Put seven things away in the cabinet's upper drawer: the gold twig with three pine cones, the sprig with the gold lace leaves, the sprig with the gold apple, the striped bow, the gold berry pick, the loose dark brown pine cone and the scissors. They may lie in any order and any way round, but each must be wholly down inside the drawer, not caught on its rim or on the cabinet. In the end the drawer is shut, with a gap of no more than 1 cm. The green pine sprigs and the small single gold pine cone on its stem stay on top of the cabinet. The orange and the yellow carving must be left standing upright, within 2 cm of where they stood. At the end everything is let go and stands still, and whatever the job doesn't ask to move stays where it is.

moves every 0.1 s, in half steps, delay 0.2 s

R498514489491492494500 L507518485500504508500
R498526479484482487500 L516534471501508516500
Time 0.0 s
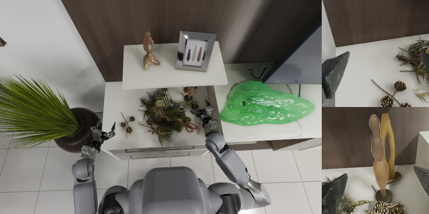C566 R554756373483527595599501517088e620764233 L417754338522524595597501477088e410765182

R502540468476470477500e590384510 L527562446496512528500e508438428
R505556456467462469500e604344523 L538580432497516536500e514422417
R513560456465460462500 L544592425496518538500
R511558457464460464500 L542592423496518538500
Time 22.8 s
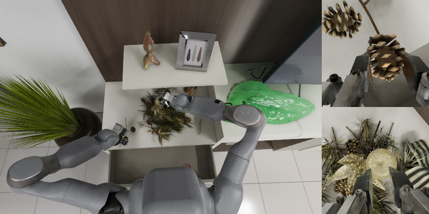C566 R493785384458581541543478588024e590675310 L435802318511597521589499454036e372675254

R511508496500500500526 L489512363496550487490e540390453
R509508496500500500519 L476510354494552489490
R509508496498500500519e498492498 L476522367493542493490
R509506498498500500511e496492499 L480530386495536495490
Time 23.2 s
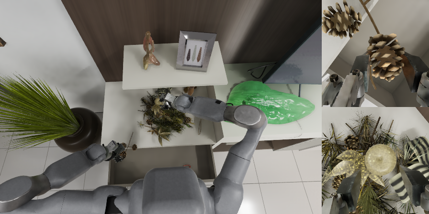C566 R495787383458581541542477588058e591675310 L432805290527595511560492421036e371668235

R504500501500500500506 L490556416498524500490
L491580443503514507490
L500604469504504511490
L501618486505496513490
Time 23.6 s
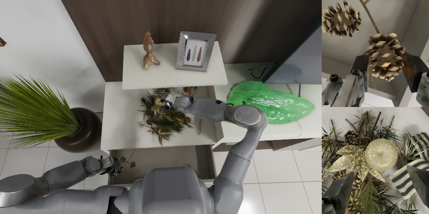C566 R497788383458581540542478588072e591675310 L429811271531595504541491409036e376660236

L505622497506496509490
L503622496503498507490
L498622500
L496624501
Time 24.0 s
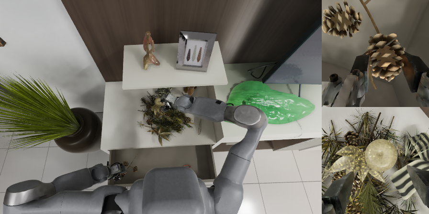C566 R497788383458581540542478588072e591675310 L429837267522597508539499408036e365693230

L491592502
L491560502
Re492492500 L493534505
Re492492500 L496522499
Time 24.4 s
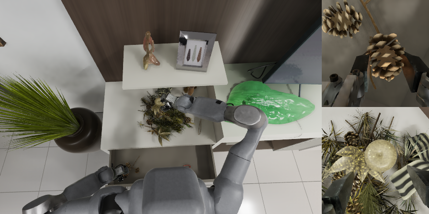C566 R497788383458581540542478588072e591674310 L429858267521597508540499408036e366721216

L498508500500498500517
L498502500500498500517
L500500500500500500514
L500500500500500500505
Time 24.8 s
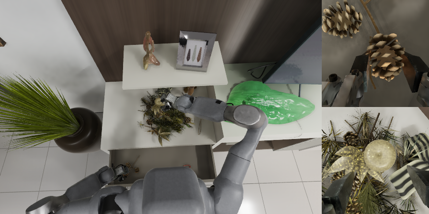C566 R497788383458581541543478588072e590674310 L429861268521597509541499409042e367725215

hold
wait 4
R492512509
R485524515
R475544524
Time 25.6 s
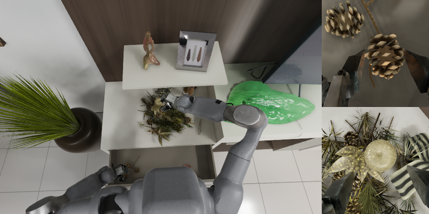C566 R497788383458581541542478588072e590673310 L429861268521597509541499409051e367725215

R470554529
R471552525
R475546522
R485530515e491536513
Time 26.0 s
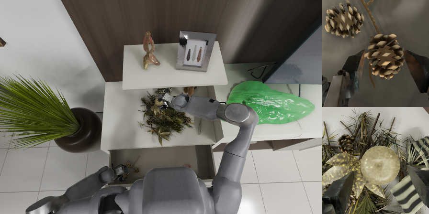C566 R492796388458581541542478588072e583679314 L429861268521597509541499409051e367725215

R492518509e503528507
R497508504500502502460
R500504500500500500460
R502502500500500500460
